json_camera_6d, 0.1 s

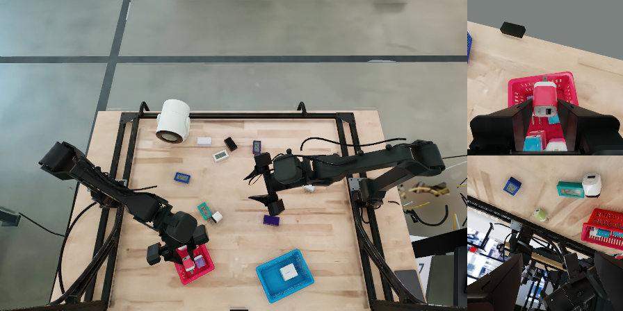R 49 102 873, -80 25 55, 26 96 -7, 54. L -144 326 864, 31 83 47, -93 37 -5, 28. Camera 1027, 0 -43 -91
{"right": {"position": [0.049, 0.102, 0.873], "rotation": [0.545, -0.087, 0.834, 0.256, 0.964, -0.067], "gripper": 0.054}, "left": {"position": [-0.144, 0.326, 0.864], "rotation": [0.215, 0.418, -0.883, -0.927, 0.372, -0.050], "gripper": 0.028}}

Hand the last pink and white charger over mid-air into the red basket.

{"right": {"position": [0.049, 0.102, 0.873], "rotation": [0.543, -0.087, 0.835, 0.256, 0.965, -0.066], "gripper": 0.054}, "left": {"position": [-0.151, 0.339, 0.880], "rotation": [0.341, 0.364, -0.867, -0.898, 0.398, -0.186], "gripper": 0.000}}
